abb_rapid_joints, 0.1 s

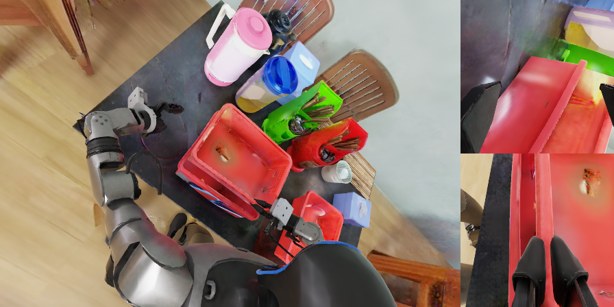R joints 30 -79 -13 -39 36 9 37, 176 -134 157, 31 71 -63, 94 -31 12, 3. L joints -41 30 28 50 -95 74 21, 346 146 104, 55 -68 -48, 44 -25 86, 81. Camera 68 234 713, 34 -40 -85, 20 -85 49
T_ROB_R: MoveAbsJ [30.1,-79.3,-13.4,-39.3,35.7,8.9,36.6], vmax, fine, tool0;
T_ROB_R: g_MoveTo 2.7;
T_ROB_L: MoveAbsJ [-41.3,30.2,27.7,50.0,-94.9,73.9,20.6], vmax, fine, tool0;
T_ROB_L: g_MoveTo 81.4;

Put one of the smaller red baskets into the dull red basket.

T_ROB_R: MoveAbsJ [20.9,-77.1,4.8,-32.5,27.9,3.6,33.3], vmax, fine, tool0;
T_ROB_R: g_MoveTo 0.0;
T_ROB_L: g_MoveTo 81.7;
